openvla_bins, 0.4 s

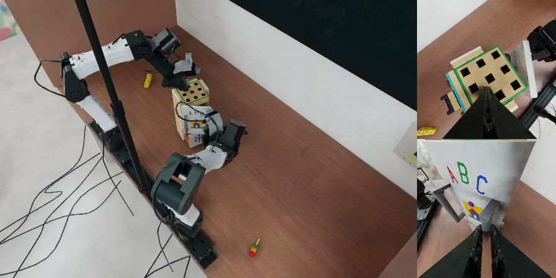R -7 -40 1127, -42 -44 80, 89 -36 27, 11. L -86 -193 1107, 57 51 65, -6 81 -58, 0. Camera 1070, 0 -59 -81

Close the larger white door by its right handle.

135 117 136 129 128 127 0 128 128 128 127 128 128 0
